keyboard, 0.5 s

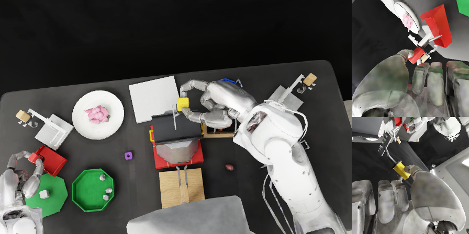R 18 711 273, -87 49 0, 1 2 -100, 15, tips -38 -83 195, -37 -105 194, -19 -77 100, 0 -79 94, 19 -84 81. L -411 941 190, 38 50 78, -91 3 42, 15, tips -40 86 193, -39 109 194, -17 76 101, 2 78 95, 21 81 85. Camera 1073, 0 95 32, 100 0 0

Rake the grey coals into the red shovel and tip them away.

R> d176 f71 w72 k1 e26 j5 x15 L> x15
